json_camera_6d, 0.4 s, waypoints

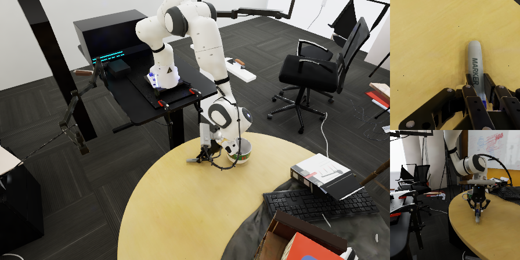R 21 143 1146, -57 60 56, -1 -69 72, 21. Camera 916, 0 -72 -69
{"arm": {"position": [0.021, 0.143, 1.146], "rotation": [-0.823, -0.406, -0.398, -0.009, -0.690, 0.723], "gripper": 0.021}}

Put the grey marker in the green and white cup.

{"arm": {"position": [0.078, 0.063, 1.081], "rotation": [-0.938, -0.335, -0.089, 0.162, -0.649, 0.743], "gripper": 0.000}}
